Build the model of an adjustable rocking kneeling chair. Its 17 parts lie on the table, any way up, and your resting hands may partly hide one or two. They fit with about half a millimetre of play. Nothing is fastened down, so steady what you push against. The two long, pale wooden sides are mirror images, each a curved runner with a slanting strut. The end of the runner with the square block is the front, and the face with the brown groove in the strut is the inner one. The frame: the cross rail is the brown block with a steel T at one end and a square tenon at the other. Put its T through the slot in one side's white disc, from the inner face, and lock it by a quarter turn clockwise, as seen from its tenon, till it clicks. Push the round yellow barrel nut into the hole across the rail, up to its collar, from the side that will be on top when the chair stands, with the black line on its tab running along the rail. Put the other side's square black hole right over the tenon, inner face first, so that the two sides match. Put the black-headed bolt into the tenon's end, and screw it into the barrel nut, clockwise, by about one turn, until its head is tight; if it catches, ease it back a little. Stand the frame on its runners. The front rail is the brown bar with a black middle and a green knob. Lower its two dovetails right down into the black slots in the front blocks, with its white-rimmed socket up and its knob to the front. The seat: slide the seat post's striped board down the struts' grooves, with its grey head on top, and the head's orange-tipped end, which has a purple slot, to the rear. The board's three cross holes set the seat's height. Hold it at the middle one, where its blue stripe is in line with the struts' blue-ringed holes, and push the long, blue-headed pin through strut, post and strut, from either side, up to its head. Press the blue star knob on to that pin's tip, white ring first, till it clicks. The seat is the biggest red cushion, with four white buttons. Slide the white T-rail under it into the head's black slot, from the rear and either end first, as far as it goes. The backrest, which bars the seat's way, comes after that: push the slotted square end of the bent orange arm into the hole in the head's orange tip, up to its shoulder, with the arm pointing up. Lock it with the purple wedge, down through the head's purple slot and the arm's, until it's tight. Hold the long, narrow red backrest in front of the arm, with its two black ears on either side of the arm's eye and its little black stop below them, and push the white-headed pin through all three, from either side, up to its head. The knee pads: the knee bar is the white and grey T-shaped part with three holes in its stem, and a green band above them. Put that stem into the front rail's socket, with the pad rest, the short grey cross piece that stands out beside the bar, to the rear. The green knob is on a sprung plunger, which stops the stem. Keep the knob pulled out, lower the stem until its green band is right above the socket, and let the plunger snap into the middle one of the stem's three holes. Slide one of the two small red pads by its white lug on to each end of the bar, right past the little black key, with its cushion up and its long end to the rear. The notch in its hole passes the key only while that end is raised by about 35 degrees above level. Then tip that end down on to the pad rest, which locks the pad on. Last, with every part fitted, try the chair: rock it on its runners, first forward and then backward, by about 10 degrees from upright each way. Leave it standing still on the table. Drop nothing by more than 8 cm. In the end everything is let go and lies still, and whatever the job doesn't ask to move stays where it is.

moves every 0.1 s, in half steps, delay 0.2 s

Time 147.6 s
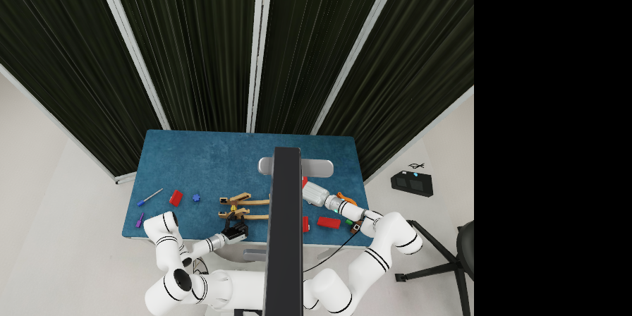C561 R584786347500600501417500555046e620687287 L504796334520479596580560497035e439729306

L502514498500500502490
L502512498
L500512498
L498510500
L500508498
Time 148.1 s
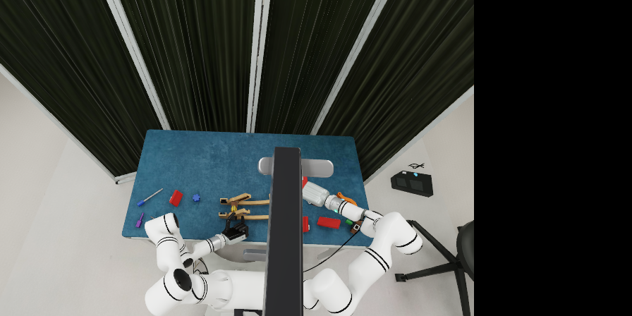C561 R584786347500600501417500555046e620687287 L504799334519478596579561498035e439731305

L502504496
L500504496
L500504496
L500504498
L500504498
L500504498
L500504498
L500504498
L502504496
L502502496
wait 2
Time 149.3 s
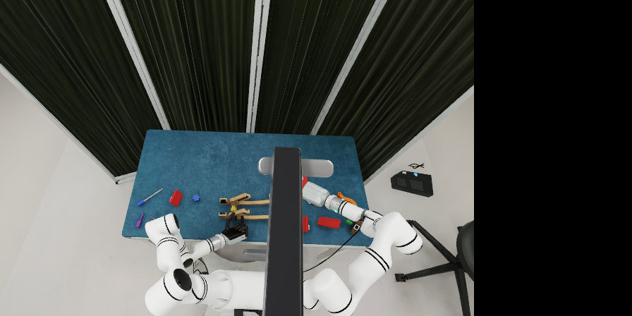C561 R584786347500600501417500555046e620687287 L504799334519478596579561498035e439731305

hold
hold
R490496498494514506514 L498502500498498502534
R478492497489528513514 L498502500498498502534
R476490497487534515509 L500502502500500500523
R478490499485534515500 L500500504502500500506
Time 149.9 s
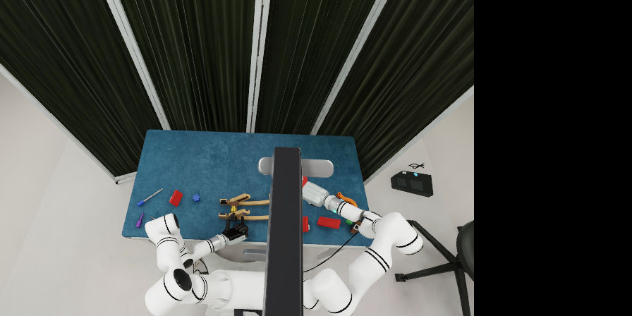C561 R581785347496600497422498562055e620686286 L504799333519479596579561497053e439731305

R478490497485534515500
R478488497487534515500
R476490495485536517500 L495506478
R476490497485536517500 L490510454
R476490497483536517500 L489506440
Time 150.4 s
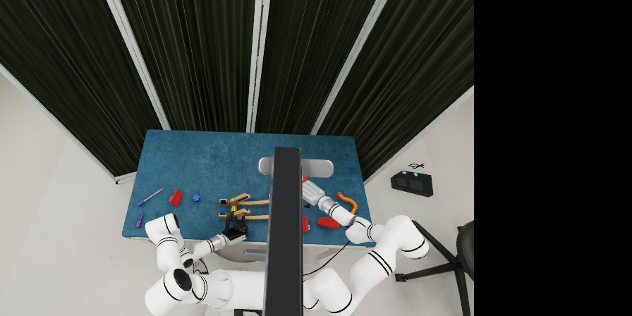C561 R574783346480597488446499584056e621683284 L504800331519478596579562498055e438732303

R474488497485536517500 L491494442
R472486497485534517500 L488474449e467500484
R474488497485534517500 L484460453e461490490
R478490499487532513500 L457466484
R478490499487532513500 L436476507
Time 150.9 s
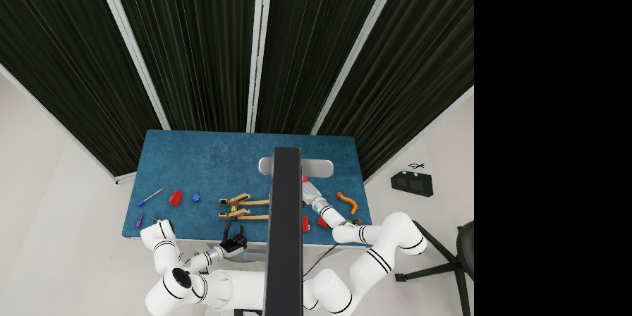C561 R568781345463592484471505595056e618681286 L502795318520478596579562498055e433734300

R482494497490522508500 L447486513
R486496499492518508500 L451488514
R484496499492522508500 L441490519
R482494499490522510500 L431490525
R478492497490520510500 L433490523
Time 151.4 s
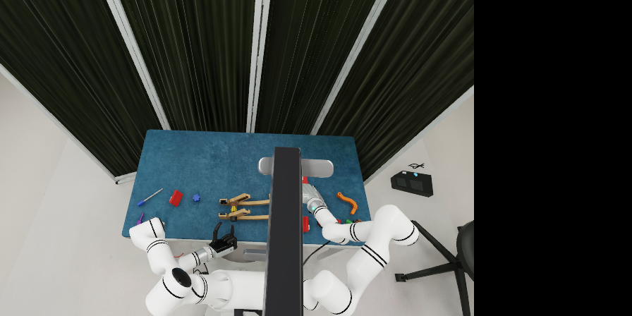C561 R564779345452587485492512599056e613678291 L488792321519479596579561498055e426727300

R482492499490522510500 L431488523
R480492499492522508500 L435488523
R478492503490522508500 L435488523
R474490505490524508500 L431488523
R474488507490522508500 L433490521
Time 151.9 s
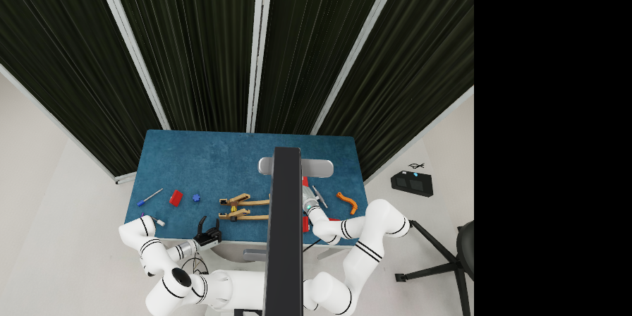C561 R559778344442581488510521597057e606675296 L471789327519479596579561498055e420721300

R473488511490522508500 L435490521
R469488518490524506500 L433488521
R469488518492522506500 L433488521
R461484520490526506500 L463494512
R455484526486534509500 L488498503
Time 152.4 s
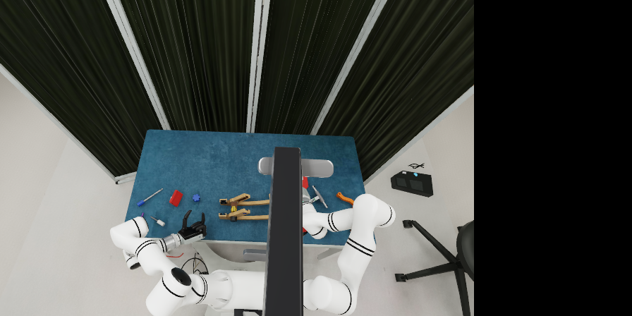C561 R552775347435576494527531591057e595671300 L454787333519479596579561498055e416718298

R447486519488536509500
R450494504488536509500
R455502488488536507500
R459506482490538506500
R463514472490536504500
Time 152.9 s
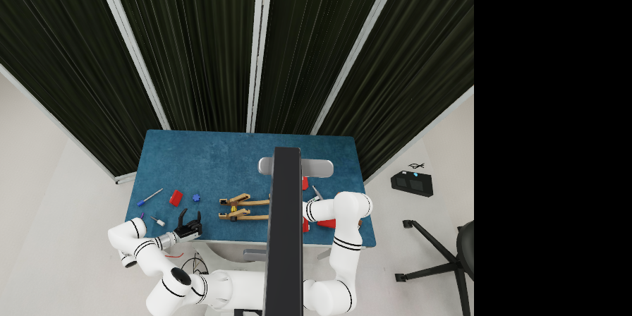C561 R541773350430571508551542575057e579669304 L453786334519478596579561498055e415717297

R462516468492536504500
R462516464492538504500
R462518464490536504500
R464518466490536504500
R464516466492538504500
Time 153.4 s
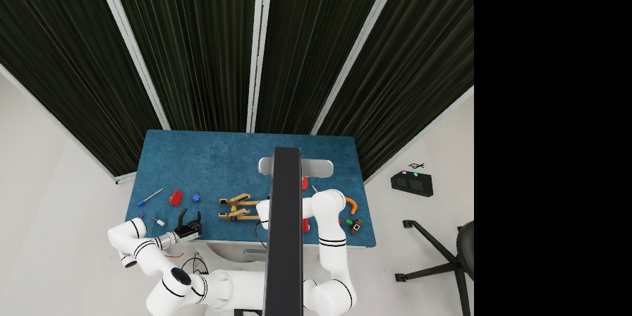C561 R532777342432569526570550550057e565673307 L453786334519479596579561498055e415717297

R462516464490536504500
R462516464490536504500
R462516466492538504500
R462518464490536504500
R466516468490532504500
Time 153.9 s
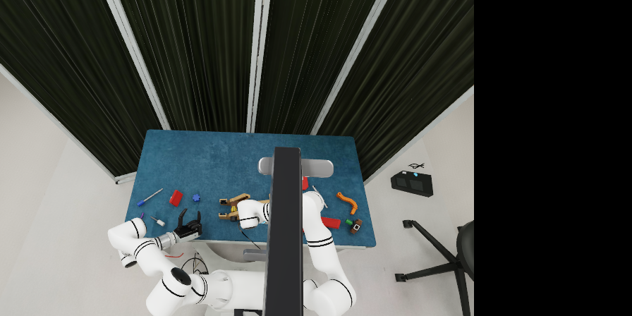C561 R523781334441568543580557520057e553680307 L453786334519479596579561498055e415717297

R473512473494528504500
R477510477496524502500
R487506487496512500500
R490508498498504500500
R490510506500504500500
